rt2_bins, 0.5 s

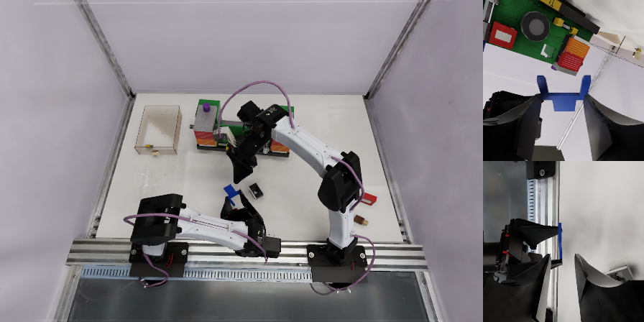R 203 41 202, -43 66 -62, 84 3 -54, 29. L 149 43 147, 86 9 -50, -33 84 -42, 49. Camera -173 12 956, 50 1 -87, 2 -100 -1

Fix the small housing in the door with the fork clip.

0 128 128 128 128 128 128 175 128 128 128 128 128 128 236
